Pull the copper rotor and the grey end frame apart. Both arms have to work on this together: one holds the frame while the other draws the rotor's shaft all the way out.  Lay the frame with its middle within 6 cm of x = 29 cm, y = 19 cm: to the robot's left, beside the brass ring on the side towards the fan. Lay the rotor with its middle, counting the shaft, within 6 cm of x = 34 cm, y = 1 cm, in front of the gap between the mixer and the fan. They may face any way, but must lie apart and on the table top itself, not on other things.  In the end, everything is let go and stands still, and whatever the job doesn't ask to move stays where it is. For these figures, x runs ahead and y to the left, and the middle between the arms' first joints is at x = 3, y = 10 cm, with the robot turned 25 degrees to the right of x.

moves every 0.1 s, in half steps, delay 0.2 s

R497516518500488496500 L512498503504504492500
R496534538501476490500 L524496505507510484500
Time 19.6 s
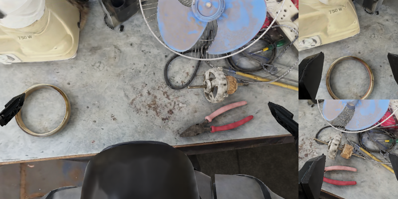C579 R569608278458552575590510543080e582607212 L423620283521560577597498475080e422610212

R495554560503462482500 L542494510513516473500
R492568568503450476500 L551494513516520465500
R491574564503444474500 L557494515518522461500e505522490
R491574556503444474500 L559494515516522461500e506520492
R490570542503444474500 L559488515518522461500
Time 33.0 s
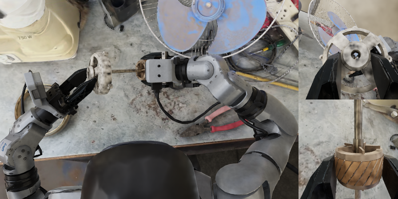C579 R494638299418555515498471596050e567623262 L471625294574489567552448433036e435639217

R508506502 L488494503
R508506500 L490496503
R508506500 L490496503
R506506500 L492496504
R504504500 L492496502
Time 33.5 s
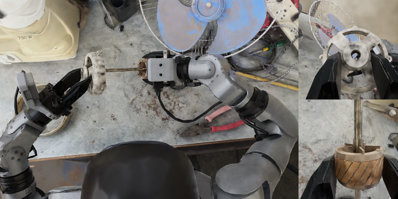C579 R495639300418555516499471596050e568623262 L469623294574488567552447433036e434638217

L496496502
hold
hold
hold
R500504504498502494490 L490500493497500512490
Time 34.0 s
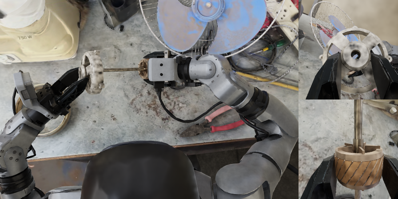C579 R496639300419556516499471596050e567622263 L468623294573487567552447433036e433636216

R498508508495502488490 L481500487497502524490
R493512512489504477490 L473508477494504538490
R487516509485506473490 L472514468494504546490
R487520509482508469490 L474528467493504552490
R488524507482508469490 L480536465493504556490
R488526505480508467490 L488546465495504556490
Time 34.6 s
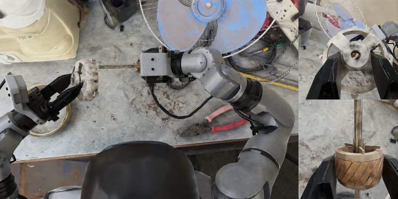C579 R493640302428568514497477597050e562619268 L462626289575511565563459434036e428629213

R486528505482510467490 L492556466495504558490
R488530505482510467490 L496564470495504558490
R490532505482510465490 L498572472493504558490
R494536506484510465490 L499578476493504558490
R494538506484510465490 L499584478493504560490
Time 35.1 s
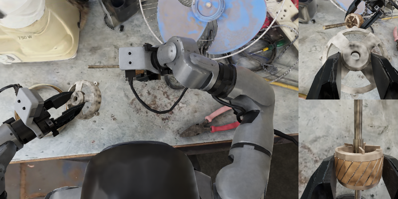C579 R487645303445583507497490599050e550613276 L460637281567543560571482432036e427623208

R500540506486510469490 L499580484493504554490
R502538506490510471490 L497574488494502546490
R508536508495508482490 L494564494496500530490
R506534508499504488490 L494562496499498516490e500490492
R506528508 L494548500502498506490e501490490
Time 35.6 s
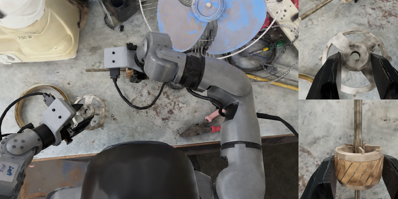C579 R484654303463593500500500600050e539611279 L460652276551567554571503429036e426620206

R504528504 L494536502
R504522504 L494524506
R504516504 L494520502
R502510504 L494516502
R504512504 L494512502
